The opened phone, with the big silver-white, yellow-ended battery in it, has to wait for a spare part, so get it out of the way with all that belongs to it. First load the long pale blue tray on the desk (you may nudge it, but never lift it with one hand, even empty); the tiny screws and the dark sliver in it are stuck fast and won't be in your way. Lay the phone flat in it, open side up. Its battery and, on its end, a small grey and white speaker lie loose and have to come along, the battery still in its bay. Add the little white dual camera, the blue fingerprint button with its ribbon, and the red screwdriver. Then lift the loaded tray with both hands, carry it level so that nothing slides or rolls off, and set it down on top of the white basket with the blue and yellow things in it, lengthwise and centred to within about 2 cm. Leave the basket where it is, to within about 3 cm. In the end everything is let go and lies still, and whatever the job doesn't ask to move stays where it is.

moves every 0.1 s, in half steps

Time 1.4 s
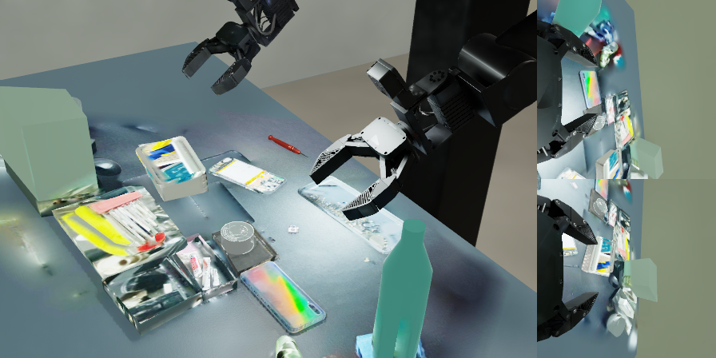C533 R460643554435555448439502579103e559558630 L517644454423555468463502593103e633559499

R512506507503500495460 L495508520499506494476
R524510518508500491460 L491516541500514488476
R535514527511500486460e485474543 L483518558500518486480
R540516530512500484460e477472552 L480518563498522485491
R536512518510496487461 L481514554498518487500e494508472
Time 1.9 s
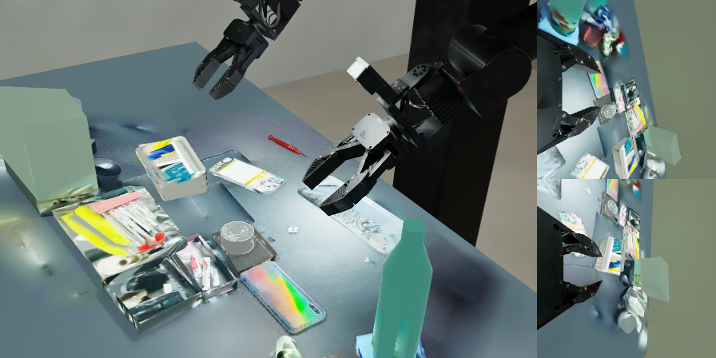C533 R467647560441566454440502580049e558554637 L515649466427564478476507597079e632560496

R538514519511498486472 L480512551498518487500e491510473
R542516526512500484485 L479518560498520485500
R535512524510500487495e488480528 L479512553499518490500
R535512527511500486500e482482529 L478512555499518490500
R542516526512498484500 L481520561498520485500
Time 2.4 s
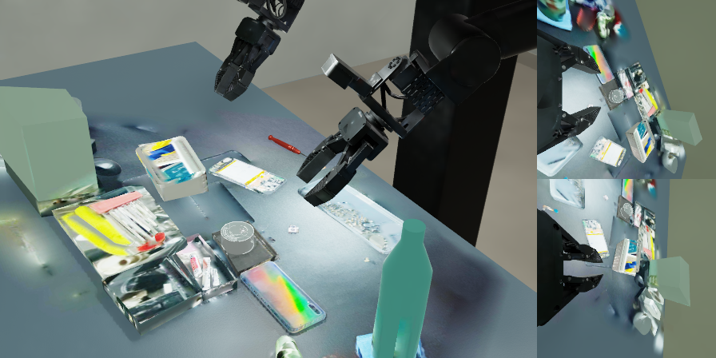C533 R477651566451578461440502580027e557550641 L512655480434574488494511599079e629563492

R537512520510500487500 L478512555500518488500
R535512524511500486500 L476510551500518488500
R537514528512500484500 L478518559498520485500
R529512525510500487500 L475512555499518490500
R533512523510500487500 L473510554499518490500
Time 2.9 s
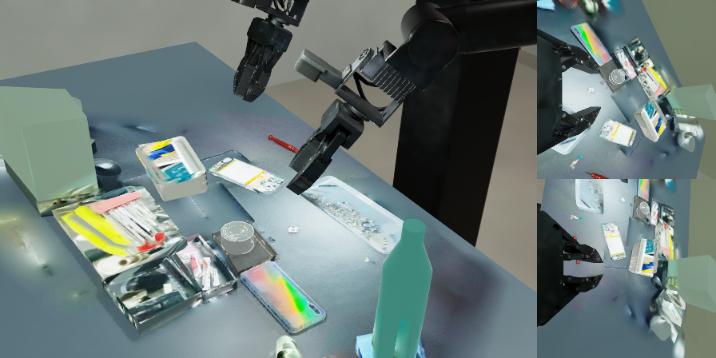C533 R487655573462587470440502580027e557548643 L509659494443582497512511599079e620569489

R539516529514500485500 L480520558499520483500
R533512523511500486500e490498508 L478514555500518488500
R531512522510500487500e489500507 L473512551497518489500
R534514528513498487500 L479522560498520485500
R531512522510500487500 L472512556500516488500
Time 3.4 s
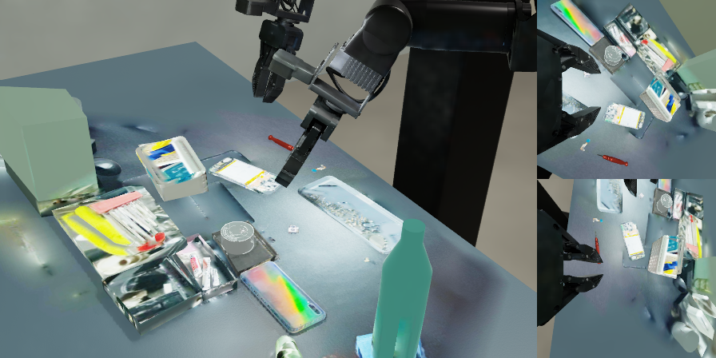C533 R498660580475595480440501580027e556548643 L506665509456590505529509595079e607576489

R527512521510500487500 L476512551498518487500
R534516526512500484500 L476518561498520485500
R528512520510502487500 L475514552499518490500
R526512519509502489500 L473512551499518490500
R530516521510500487500 L482518548497518486500
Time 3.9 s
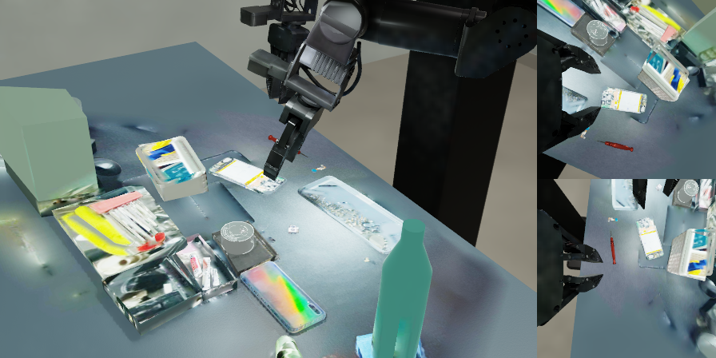C533 R507663586487599490441501580027e556550641 L503670523470595510545505589079e591581490

R527516521510500487500 L477512549497516489500
R513510510505502492500 L480506528499510494500e448504496
R504514505504502493500 L487514518499508494500e457502490
R502520504506500494500e480520495 L492522505497510493500
R501520503505500496500e479518496 L491520506499508494500
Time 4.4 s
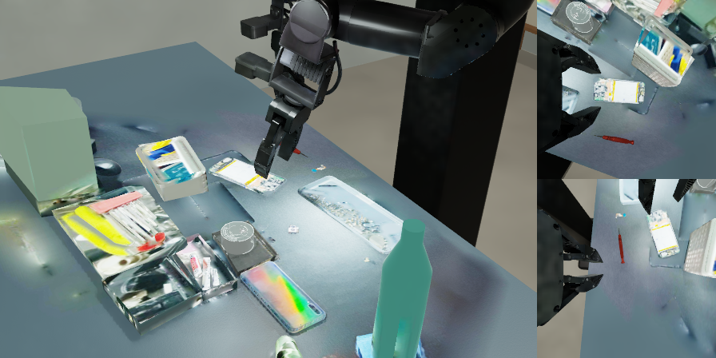C533 R511667589495600496441500581027e554554639 L500675529477597511554502584079e579582490

R501516503505500496500 L493516507499506494500
R502512501503500495500 L495514508500506496500
R500510496 L495512508500506496500
R501512498502500497500 L496512507500506496500
R504512500503500495500 L495512508500506496500
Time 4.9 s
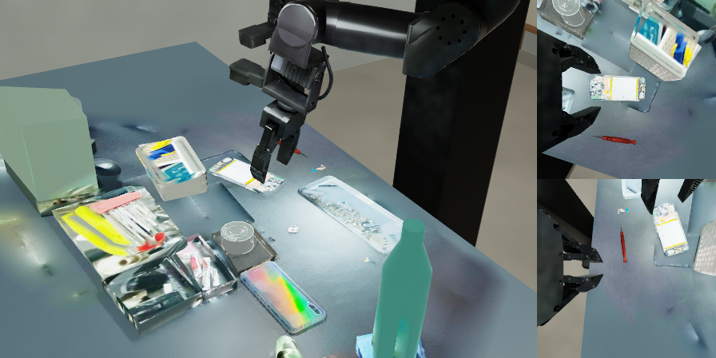C533 R512670590499600499441500581027e552557638 L500678531482598513558500582079e573582490

R501510498e480510502 L496510507
R499506497e484504507 L495504504
R498502503 Le490498494
Le491498492
L497500493
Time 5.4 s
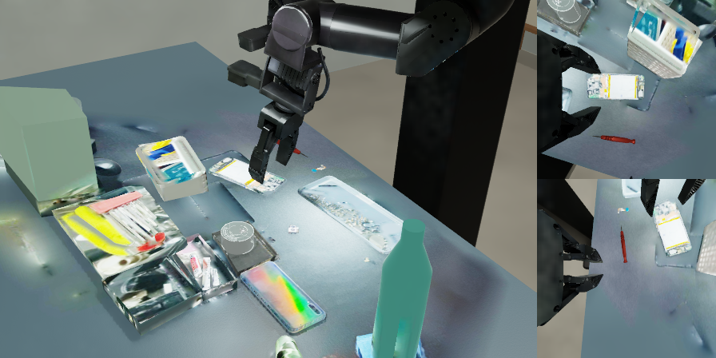C533 R512671590500600500441500581027e550558638 L499679533483598513559499581079e571582490

L500500496
L501500498
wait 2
L497506498
L494510494500502500500
L497510493
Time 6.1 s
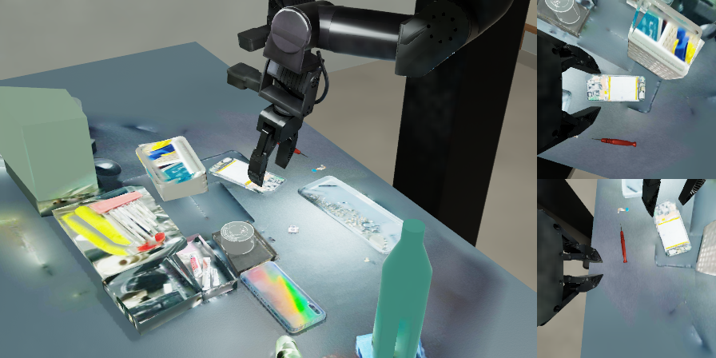C533 R512671590500600499441500581027e550558638 L499680532483598513559500581079e570582489

L496508495
L497512493
L496510495
L498510496e485498491
L497512501500502500500e483498489
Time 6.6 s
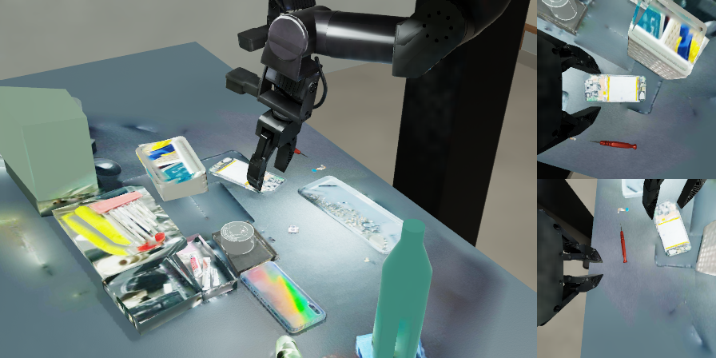C533 R512671590500600499441500581027e550558638 L498683531484598514560499580079e568581488

L495510492
L499508494
L501506498
L501506498
L500504500
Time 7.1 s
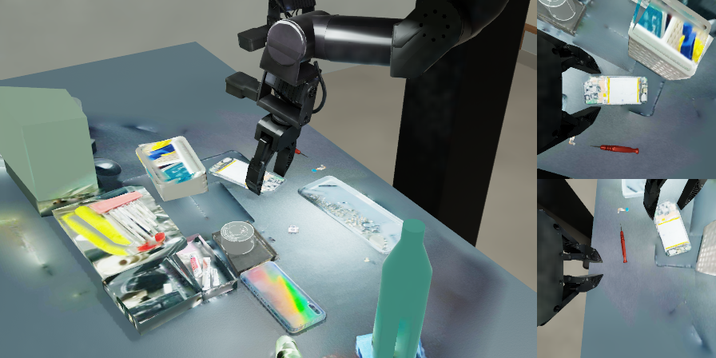C533 R512671590500600499441500581027e550558638 L498684530483598513560500580079e567581487

L500504500
L497504501e488498493
L498506499e486498492
L499506494
L501508494
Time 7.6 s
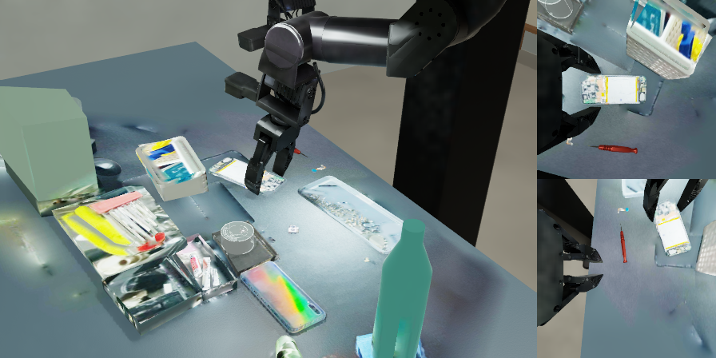C533 R512671590500600499441500581027e550558638 L497685531483598514560499580080e566581487

L500500500
L500500500
hold
hold
L501496498
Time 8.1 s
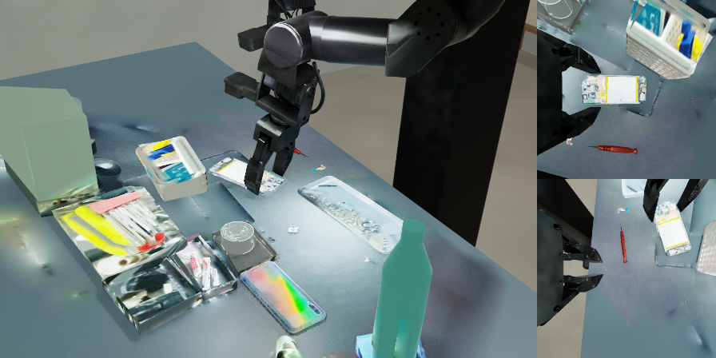C533 R512671590500600499441500581027e550558638 L498685531483598513560500580080e566581487

L501492498
L497494501
hold
hold
hold
L500500500502500501460
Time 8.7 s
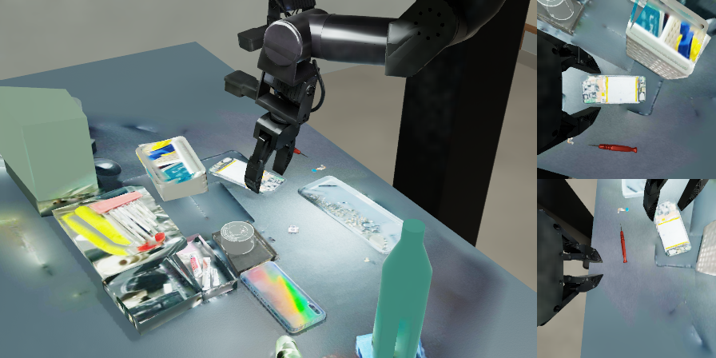C533 R512671590500600499441500581027e550558638 L497684531483598513560500580076e566581487

L500500500502500501460
L501500498500500500460
L500500500500500500460
L500500500500500500460
L500500500500500500460
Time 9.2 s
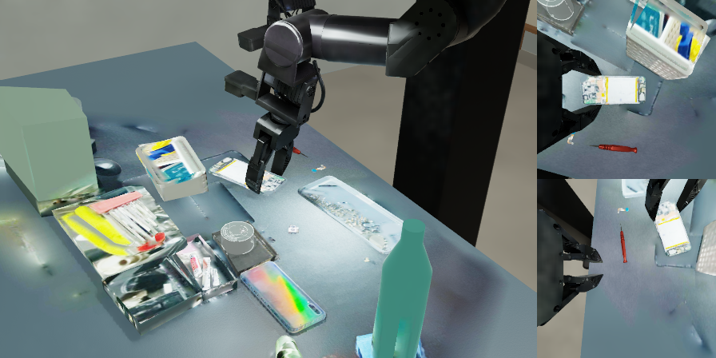C533 R512671590500600499441500581027e550558638 L497684531483598513560500580071e566581486

L500486500
L500472500
L520468487502504501490
L544472471502508501490
L547486470500506500490
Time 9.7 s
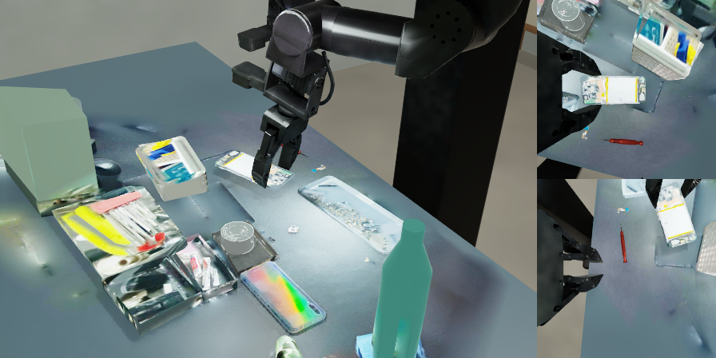C533 R512671590500600499441500581027e550558638 L502678527483598513562500578071e571580480

L550496472500506500490
L557498469500508500490
L567502459501510498490e542484439
L544502475501506498490e526488458
L541500469498506499490
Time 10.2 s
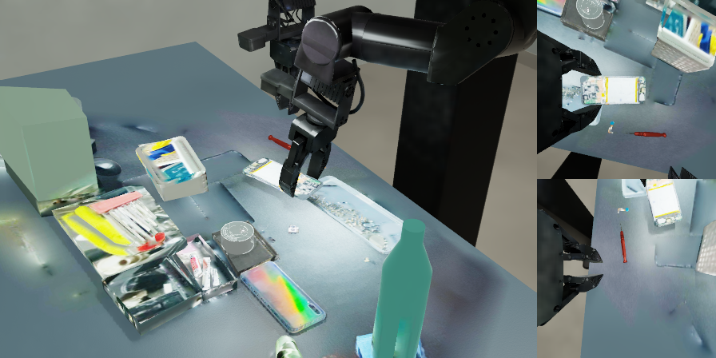C533 R512671590500600499441500581027e550558638 L515678519485598515567499574071e580578468

L544496466501508503490
L562500456500510500490
L547502470498506499490
L542502474500506500490
L551498471502508501490
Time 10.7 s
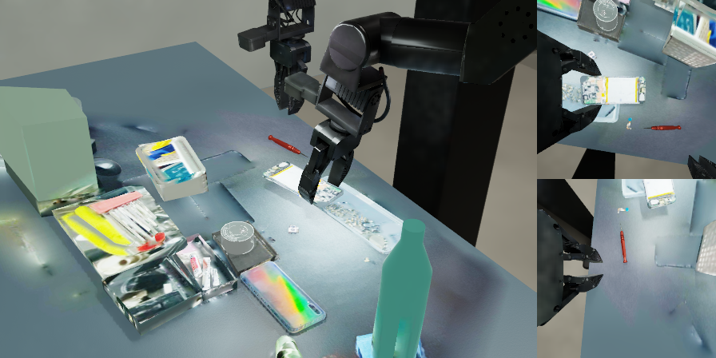C533 R512671590500600499441500581027e550558638 L525677511484597516572500570071e589573459

L567502457499508497490
L547502473499506497490
L544500475500506500490
L551498471502508501490
L565502460499508497490
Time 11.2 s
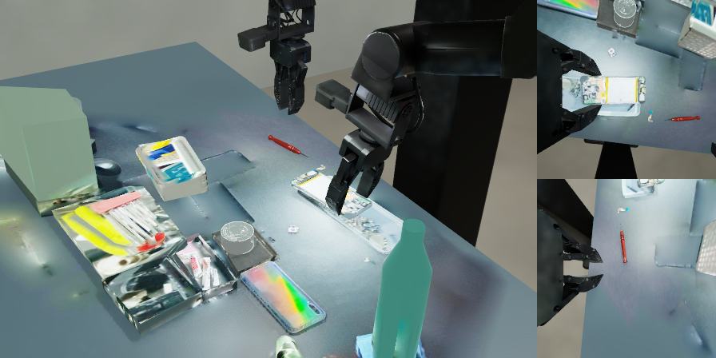C533 R512671590500600499441500581027e550558638 L538678502486598517576500565071e597566450

L548502471499506497490
L538504481500506500490
L533506485
L534508483501504498490
L528508485
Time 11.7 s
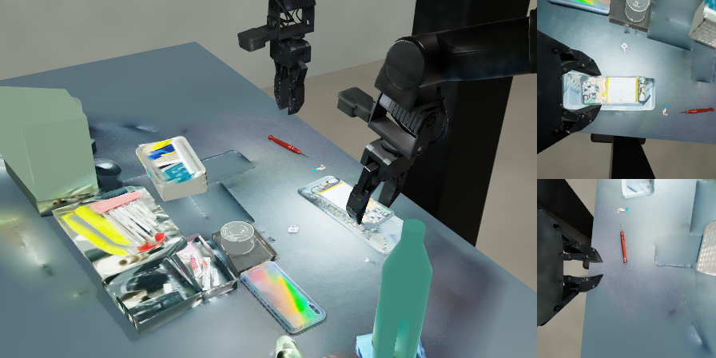C533 R512671590500600499441500581027e550558638 L545679497486597518578500563071e601561445

L523506486498504499490
L520504491
L518504494
L516504493
L516504493500502500490
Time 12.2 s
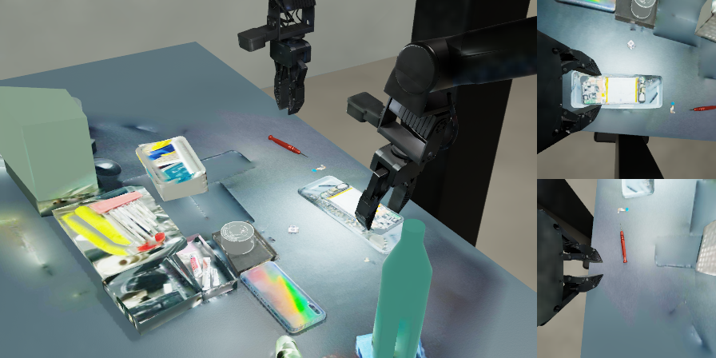C533 R512671590500600499441500581027e550558638 L550680494487598517579500561071e603558444

L516504493
L512504496
L507502500
L502500504
L502500504
L502500504
L502500504
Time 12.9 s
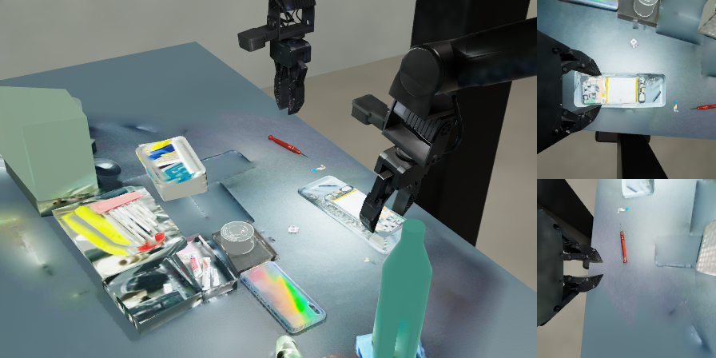C533 R512671590500600499441500581027e550558638 L551680493487598517579500561071e603558443

hold
hold
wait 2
L497504501500502500490
L494510501
L494514501501502498490
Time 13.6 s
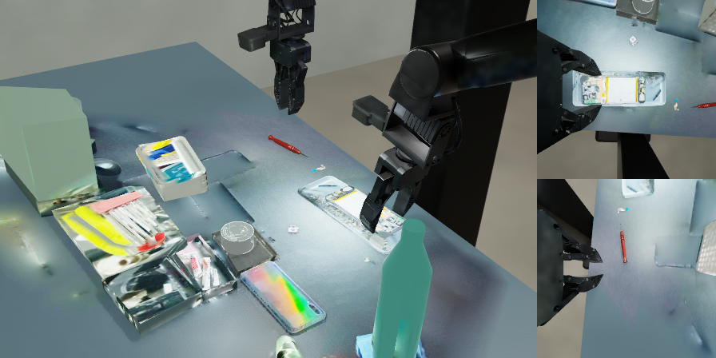C533 R512671590500600499441500581027e550558638 L552681494488598518580499560071e603558444

L492514497500504500490
L493510496
L497506498
L497504498
L497506498
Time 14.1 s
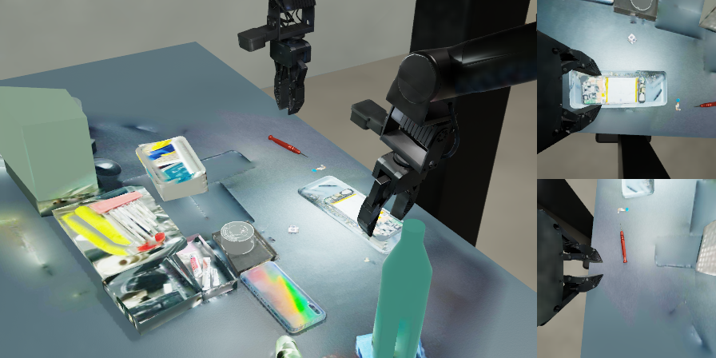C533 R512671590500600499441500581027e550558638 L551683494487598518581500559071e602559444

L498504496
hold
L500500500
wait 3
L500500500500500500514
L500500500500500500506
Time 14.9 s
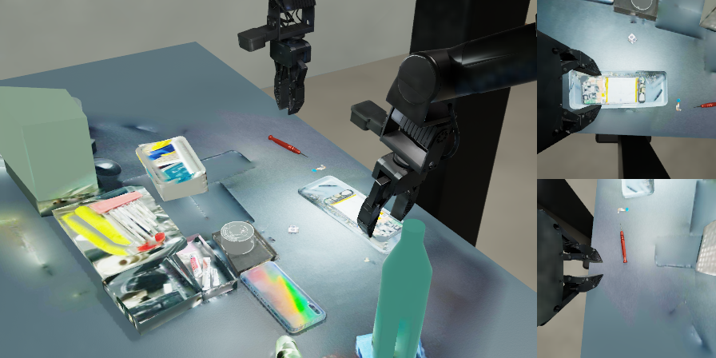C533 R512671590500600499441500581027e550558638 L551684494487598518581500559071e602559444

hold
hold
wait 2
L491482499498494499500
L485464498499486497500
L458468500498474496500
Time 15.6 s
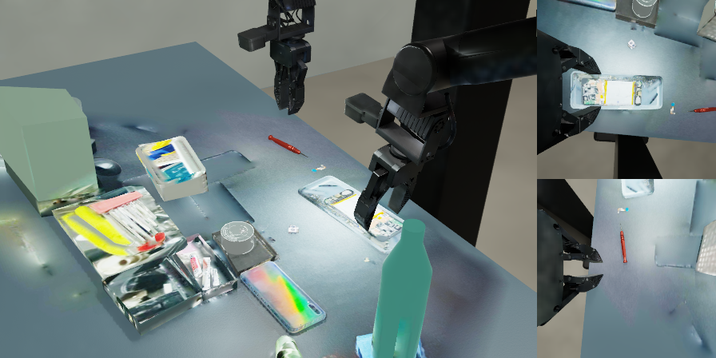C533 R512671590500600499441500581027e550558638 L549680493488598516576499565076e602560445

L445484494495466492500
L430492503497464493500
L430496503496462495500
L432500503497462493500
L437502503498462492500
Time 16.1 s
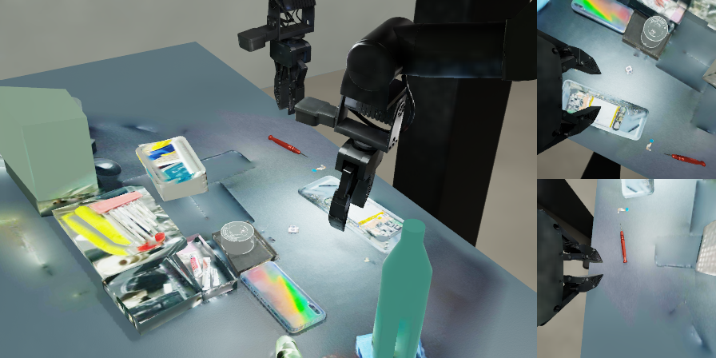C533 R512671590500600499441500581027e550558638 L533678492492599508551498586076e595570456

L432500500497460493500
L432500503497460493500
L440500505497464493500
L451502507499470494500
L461502506500476496500
